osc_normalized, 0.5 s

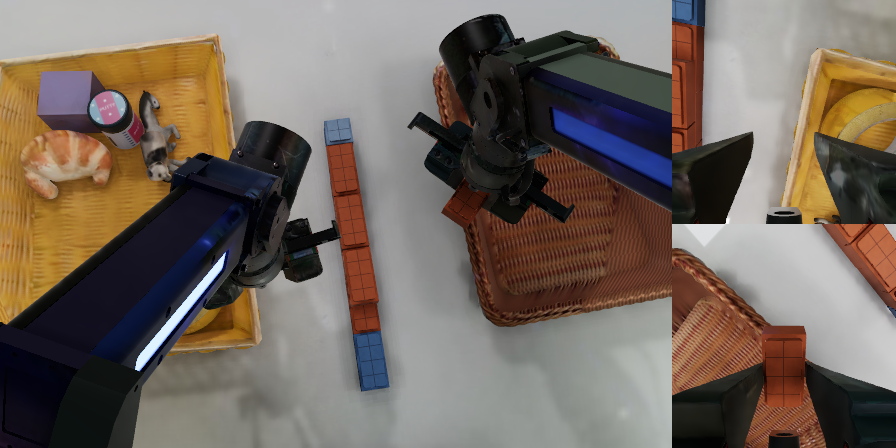R 385 -215 113, -2 0 -100, 77 64 -1, 31. L 356 22 89, -3 2 -100, -7 100 2, 46. Camera 210 -22 802, 25 -6 -97, -24 -97 0

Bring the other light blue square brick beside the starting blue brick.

[-0.231, 0.258, 0.026, 0.001, -0.006, 0.352, 1.00, 0.071, 0.446, 0.011, 0.009, -0.002, 0.174, -0.11]
